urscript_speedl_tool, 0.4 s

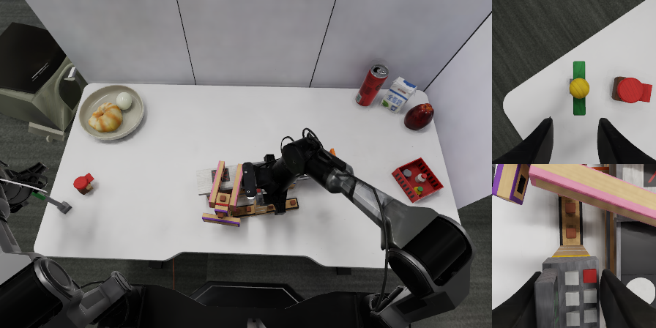R 36 723 249, -30 95 -4, -15 -1 99, 37. L -511 667 232, -28 94 20, 59 0 80, 30. Camera 859, -1 91 42, 100 1 0

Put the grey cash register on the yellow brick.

speedl(in_tool([0.006, 0.004, -0.009, -0.03, 0.02, 0.01]), a=5) # right
rq_move(103) # right
speedl(in_tool([0.000, 0.000, 0.000, 0.00, 0.00, 0.00]), a=5) # left
rq_move(180) # left
